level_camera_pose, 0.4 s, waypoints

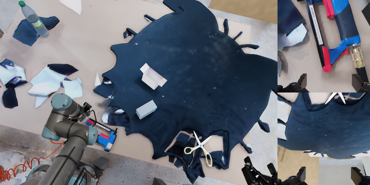R 514 647 -68, 22 55 81, -96 0 26, 87. L -261 995 148, 7 100 -6, -65 0 -76, 88. Camera 1055, 7 95 29, 100 -7 0
R628662233522555581404500526087 L435749287507600494435500424088

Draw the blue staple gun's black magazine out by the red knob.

R601684258478560577404499474087
